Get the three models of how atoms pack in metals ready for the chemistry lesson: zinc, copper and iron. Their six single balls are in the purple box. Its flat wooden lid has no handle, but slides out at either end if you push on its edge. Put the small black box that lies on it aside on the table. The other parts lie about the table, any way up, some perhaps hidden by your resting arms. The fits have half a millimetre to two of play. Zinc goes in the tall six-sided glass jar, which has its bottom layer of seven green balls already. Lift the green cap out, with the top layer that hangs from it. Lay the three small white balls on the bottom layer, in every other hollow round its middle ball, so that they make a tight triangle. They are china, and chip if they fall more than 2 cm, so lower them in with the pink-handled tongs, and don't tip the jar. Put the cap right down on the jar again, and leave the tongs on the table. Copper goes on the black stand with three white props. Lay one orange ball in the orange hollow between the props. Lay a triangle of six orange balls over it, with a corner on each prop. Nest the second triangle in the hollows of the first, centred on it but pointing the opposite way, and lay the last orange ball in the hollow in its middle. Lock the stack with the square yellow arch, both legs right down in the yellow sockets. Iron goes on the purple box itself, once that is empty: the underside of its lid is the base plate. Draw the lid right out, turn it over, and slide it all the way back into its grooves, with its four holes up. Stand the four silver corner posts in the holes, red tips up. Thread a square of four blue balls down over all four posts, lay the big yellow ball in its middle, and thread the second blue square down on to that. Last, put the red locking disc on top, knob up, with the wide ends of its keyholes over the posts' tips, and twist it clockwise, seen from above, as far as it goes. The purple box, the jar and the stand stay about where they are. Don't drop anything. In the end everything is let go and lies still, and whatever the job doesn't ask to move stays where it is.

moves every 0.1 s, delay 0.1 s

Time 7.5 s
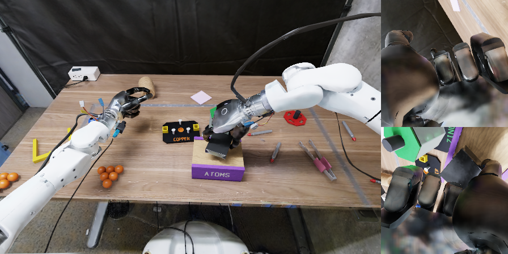C547 R525624355505599513591501458064e613568282 L461617400593505536464534587042e407590263

R517477528498511503490 L508504486500505512500
R521478533498512503490 L509503486500505512500
R514484524499508502490 L506502490500503508500
R515488525499508502490 L506503490500503508500
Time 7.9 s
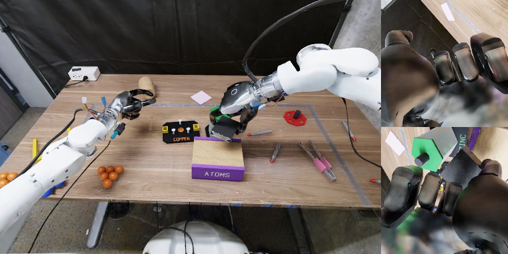C547 R531616364502600509584503446064e615565284 L464618396593519530465528589042e403587261

R518490528497510504490 L507504488500504510500
R522490535497512504490 L509503486500505512500
R515492525499508503490 L506502490500503508500
R514496524499508503490 L506502490500503508500
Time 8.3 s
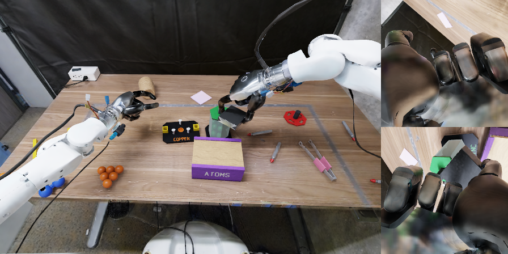C547 R538614373499600505577504436064e614563286 L467619392592531526466523591042e399583260

R516499529497510504490 L507504488500504510500
R521501535496512504490 L509503486500505512500
R514499524498508503490 L506502491500503508500
R513503523498508503490 L506501490500503508500
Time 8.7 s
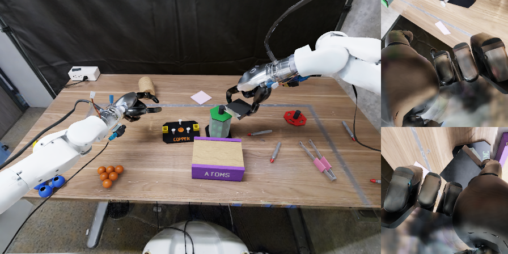C547 R545615383495600501568504427064e612563289 L469620387588542521468519593042e396580260

R514508527497510504490 L508503488500504510500
R519512531497512504490 L510502486501505512500
R513508522498508503490 L506502491500504508500
R512511520499507501490 L506500492500504508500
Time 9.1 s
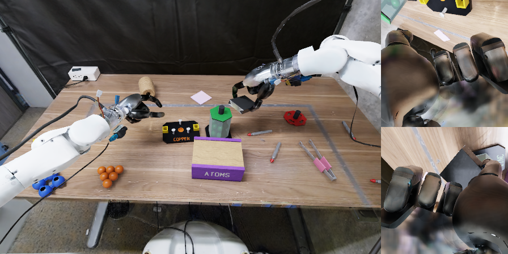C547 R551619392491600498558504418064e609563292 L472621383583553517471515595042e393577260

R513515524500507500490 L507501490500504510500
R516520527499509499490 L511500487501505511500
R510512518499506499490 L508500491501504507500
R508514517502505496490 L507500491500504508500
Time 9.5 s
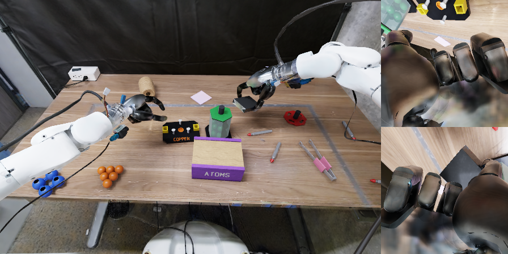C547 R557626400492600498550502413064e606564295 L475622379576563513474511596042e392574261

R510520520504504492490 L507502489500504511500
R511526521504505491490 L511500487501505512500
R505516514502503494490 L508499491501504507500
R503518511502503494490 L508500491500504507500
